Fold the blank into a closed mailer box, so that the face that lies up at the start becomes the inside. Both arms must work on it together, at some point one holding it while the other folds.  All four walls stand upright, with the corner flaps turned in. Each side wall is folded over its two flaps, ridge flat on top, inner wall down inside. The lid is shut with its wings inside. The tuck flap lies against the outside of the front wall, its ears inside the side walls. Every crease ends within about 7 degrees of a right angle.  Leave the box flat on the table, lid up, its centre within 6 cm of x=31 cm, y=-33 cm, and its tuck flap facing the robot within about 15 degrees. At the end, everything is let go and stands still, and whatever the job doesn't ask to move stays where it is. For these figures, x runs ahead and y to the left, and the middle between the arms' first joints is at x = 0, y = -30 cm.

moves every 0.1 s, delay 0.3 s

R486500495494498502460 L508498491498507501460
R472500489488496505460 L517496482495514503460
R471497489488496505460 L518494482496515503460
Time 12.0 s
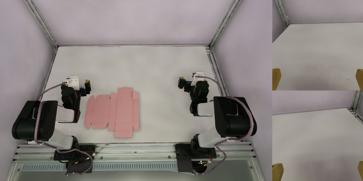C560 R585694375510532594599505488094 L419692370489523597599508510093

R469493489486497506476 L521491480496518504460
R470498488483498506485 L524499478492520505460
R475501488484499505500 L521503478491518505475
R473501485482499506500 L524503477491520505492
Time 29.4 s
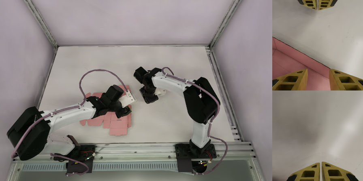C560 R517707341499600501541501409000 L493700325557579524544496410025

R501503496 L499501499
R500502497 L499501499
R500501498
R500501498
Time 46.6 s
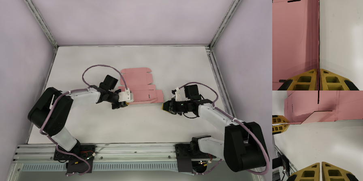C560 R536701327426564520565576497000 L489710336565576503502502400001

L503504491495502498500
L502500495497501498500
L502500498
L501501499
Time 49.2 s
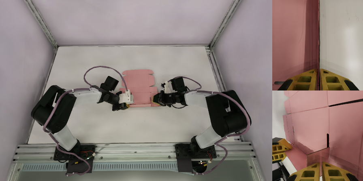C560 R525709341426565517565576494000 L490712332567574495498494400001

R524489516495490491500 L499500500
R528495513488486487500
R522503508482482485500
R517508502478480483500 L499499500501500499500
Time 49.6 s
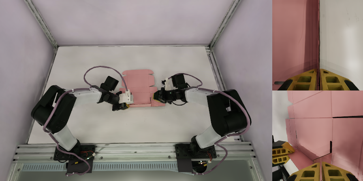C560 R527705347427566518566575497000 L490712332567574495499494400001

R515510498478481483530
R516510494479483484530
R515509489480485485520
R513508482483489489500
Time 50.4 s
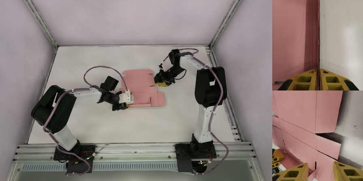C560 R534703365444582489582557504030 L490712333567574495499494400001

R509505488487493493500 L500499498
R508504488487493493500 L500499498
R507504488487493493500 L500499498
R507504483488494494500
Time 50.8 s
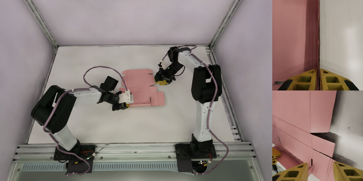C560 R536702367449584482585553506030 L490712333568573496499495400001

R506504480489495496500 L500498499
R505504478490496497500 L501498500
R504504481491497497500 L501498500
R503505483492497497500 L501498500
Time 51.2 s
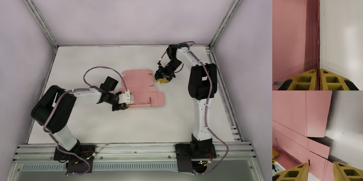C560 R537702370453585477587549507030 L490713332568574495499495400001

R503505483492497498500 L501498500
R502504485493498498500
R502503488494499499500
R502502492496499499500
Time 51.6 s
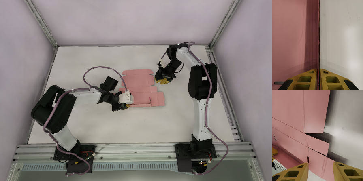C560 R537702368455585474587549507030 L490713333568574496499495400001

R501502495
R501502497
hold
hold
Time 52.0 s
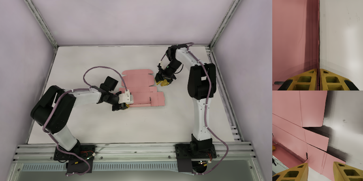C560 R538703365456584470588548506030 L490712333568573496499495400001

hold
R499505500499501500500
R497509500497501500500
R496514500496501500500
R495516500495501500500
R495514501496501500500
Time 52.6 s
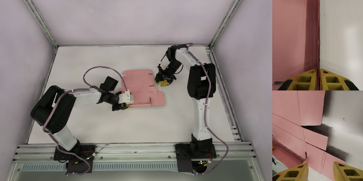C560 R538704365456584468588548506030 L490712333568573496499495400001

R494510504497502501500
R494508505498502501500
R493508506498502501500
R494504505498502502500
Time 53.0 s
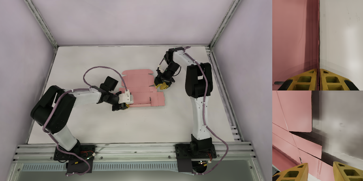C560 R537710363458582462588547503030 L490712333568573496499495400001

R494500506499503502500
R491499505500503502500
R488499505500503502500
R485499505501502502500
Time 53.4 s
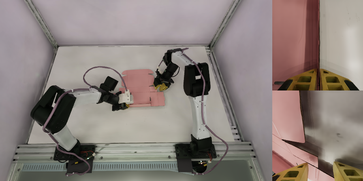C560 R537712363458582460589546502030 L490712333568573496499495400001

R483498506501502502500
R483497507501503502500
R484496508501504503500
R485494508501504503500
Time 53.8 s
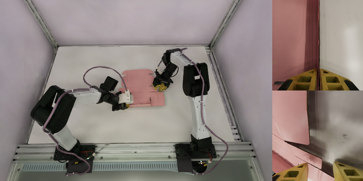C560 R535712362459582459589546503030 L490712332568573495499495400001

R485492508501504503500
R485489508501504503500
R485487507501504504500
R486486506501504504500
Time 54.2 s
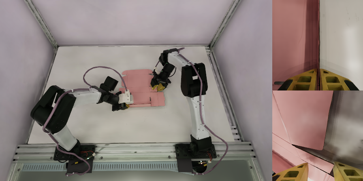C560 R532712362460582459589545503030 L490712332568573495499495400001

R486484505501503504500
R487485505501503504500 L501499502
R488486505501503504500 L501499502
R490489504500503504471 L501499502
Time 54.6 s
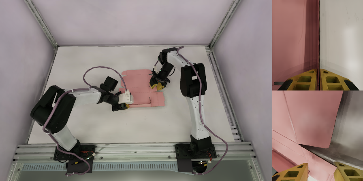C560 R531711363460582460589545502030 L490713332568574495499494400001

R492489504500504504471
R493490505500504504488
R501495505
R501495505
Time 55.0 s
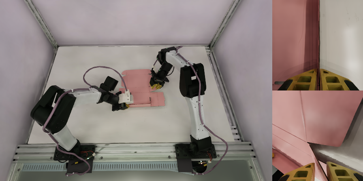C560 R527709363457580459588548501001 L490712332568573495499494400001

R500496505
R500496504
R500497504
R499498503 L499501499
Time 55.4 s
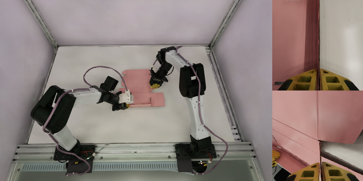C560 R527708363457581459588548500001 L490712332568573495499495400001

R499498503 L499501499
R500498502 L499501499
R500498502 L499501498
R500499502 L499502498
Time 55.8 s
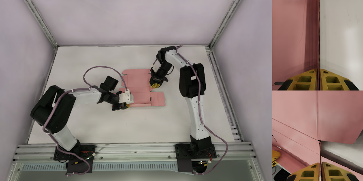C560 R527708363457581460588547501001 L491712333568573496499495400001

R500499502 L499502498
R499499502 L499501498
R499499502 L499501498
R499499501 L499502498
R499499501 L499502498
R499499501 L499502498
R499499501 L499502498
R499499501 L499502498
R499499501 L499502498
L499502498
L499502498
L499501498
L498501498
L498501499
L499501498
L499501498
L499501498
L499501499
R500498500507500501500 L499501499
R500498499513499502500
R500496499518499503500
R500495501520498503500
R500499502521498502500
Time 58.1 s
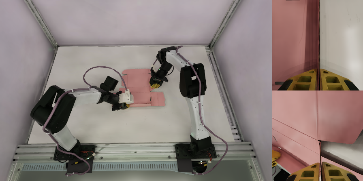C560 R527708363456581462587549501001 L490712333568573496499496400001

R500503503521497502500
R500504503522497501500
R500503504522497501500
R500503504523498500500
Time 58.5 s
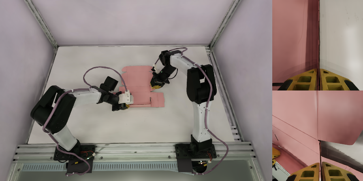C560 R527706361451584477584552511001 L490712332568573495497496400001

R501502506523498499500
R500503506523498499500 L500499502
R500502506523498499500 L500499502
R500503505523498499500 L500500503
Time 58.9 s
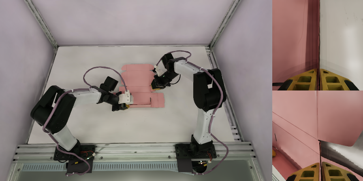C560 R528706360447584495581553524001 L490712332568573494497495400001

R501502505523497499500 L500499503
R500502505523497499500 L500499503
R500502505523497500500 L500499503
R500502505523498499500 L500499503
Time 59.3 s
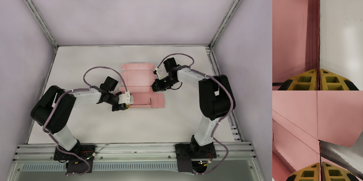C560 R528706359445583509579550535001 L490712332568573494497495400001

R500501505523498499500 L499500504
R500501505523498499500 L499499504
R500501505523498500500 L499499504
R500501505523498500500 L499499504
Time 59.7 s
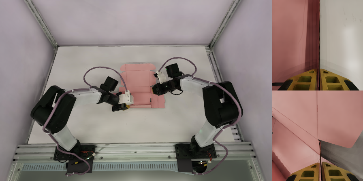C560 R528707359442578523577543548001 L490712331568573494497494400001

R500501505523498499500 L499499504
R500500505523498499500 L500499504
R500500505524498499500 L500499504
R500499505524498499500 L500499504
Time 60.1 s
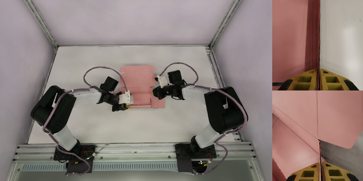C560 R528708359438569537573533560001 L490712331568573494497494400001

R500499504524498499500 L500499504
R501499504524498499500 L500499504
R501499504524498499500 L500499504
R500500505524498500500 L500499504
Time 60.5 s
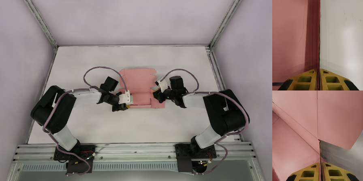C560 R528708359436561547570522568001 L490712331568573494498493400001

R499502504523498500500 L499500503
R499502504523498500500 L499500503
R500501503523497499500 L500500502
R500500503518499499500
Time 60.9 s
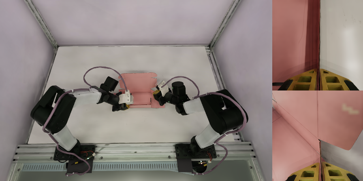C560 R529708359434550556567507574001 L491712331568573494498494400001

R499498502512499499500
R499498501508500499500
R500500501505500499500
R499501500504500500500
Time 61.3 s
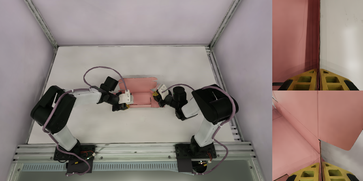C560 R528708359432540561565495576001 L491712332568573495498494400001

R499502500503500500500
hold
hold
hold
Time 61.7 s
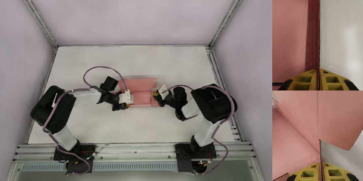C560 R528708360432537563565491576001 L491712332568573496499495400001

hold
hold
hold
R500501500499501500516
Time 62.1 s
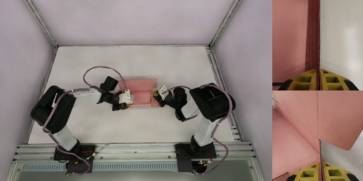C560 R528708360431536563564490576001 L491712333568573496499495400001

R501501500499501500516
R500501500499501500512
L504499494499503498500
L505498493498504498500
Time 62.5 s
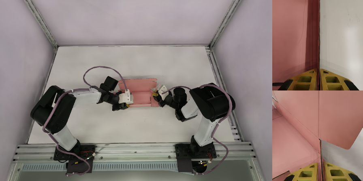C560 R528708360431536563564490576010 L490712333568574497500496400001

L505498493498504498500
R503496499498501499500 L505498493498503498500
R506492496495501499500 L504499493498503498500
R508488494492500499500 L503499494498503498500
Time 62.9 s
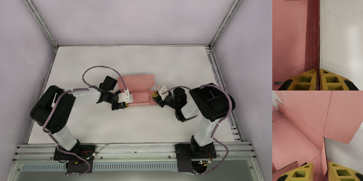C560 R528708360431536563564491576016 L489713334567574498502496400001

R510486492491500499500 L503500495499502498500
R511491490488500499500 L502500497
R511496488486499499500 L501501498
R508501490480501502485 L501501498
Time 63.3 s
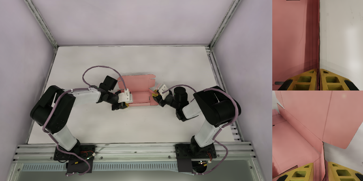C560 R529703359432537563565491575016 L490712333568573496500495400001

R505503493476503505485
R503503497474504508500
R503502497473505510500
R503500497473506511500
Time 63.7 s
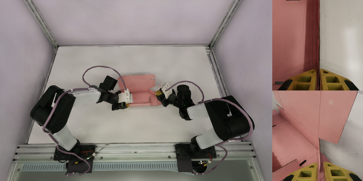C560 R532702357434544561567499574003 L490712333568573496500494400001

R502498496473506511500
R502497496473506511500
R502496496473506512500
R502496496473507512500
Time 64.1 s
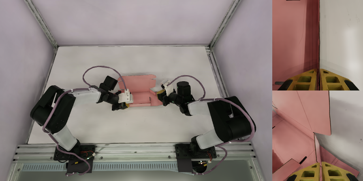C560 R534706356435554553573524564000 L490712333568573496499494400001

R502498495472506512500
R501500494471506512500
R502502493470506512500
R502503491469506512500
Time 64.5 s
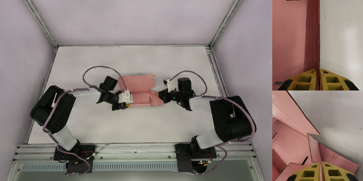C560 R535705356434559547575543550000 L490712333569573496499495400001

R502502491469506512500
R502501491470506512500
R501501491470507512500
R501500490470507513500
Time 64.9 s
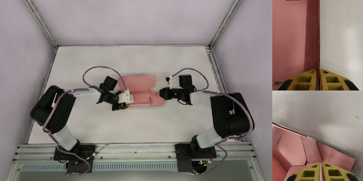C560 R536706356433563539574558534000 L490712333569573496499495400001

R501499490469507513500
R500497491477504511500
R499496491484502508500
R498495490489500506500
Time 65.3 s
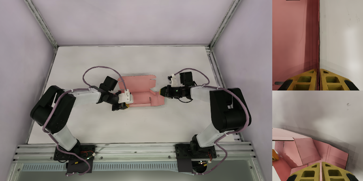C560 R537708355430566528570571508000 L490712333569573496499495400001

R498494492492499505500
R498494494493498505500
R498493495494498505500
R498495496496499504500
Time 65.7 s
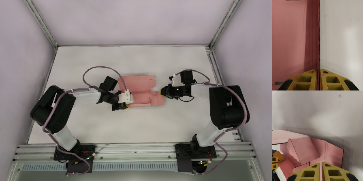C560 R537708354429566525568573500000 L490712333569573496499495400001

R499498494496499502500
R499500495497499501500
R500500497
hold
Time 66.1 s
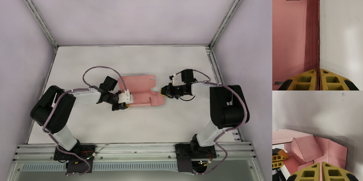C560 R536707353426564522565576497000 L490712333569573496499495400001

hold
hold
hold
R500502507
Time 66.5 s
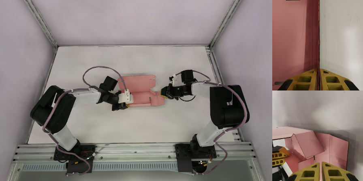C560 R536707352426564520565576496000 L490712333569573496499495400001

R499503512
R498504516
R497504517
R498503512
R499502506
